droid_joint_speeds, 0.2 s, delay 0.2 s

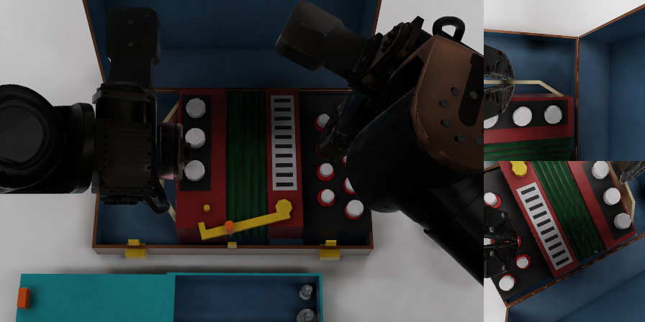R joints -41 -20 49 -97 37 75 82, 487 -82 79, 13 28 -95, 92 -40 1, 0. L joints -79 42 -100 -105 137 15 67, 461 116 73, 31 1 -95, 3 -100 0, 5. Camera 159 0 861, 36 2 -93, 3 -100 -1

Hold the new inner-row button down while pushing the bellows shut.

[0.00, 0.00, 0.00, 0.00, 0.00, 0.00, 0.00, 1.00, 0.00, -0.01, 0.00, 0.01, 0.01, 0.00, 0.00, 0.81]
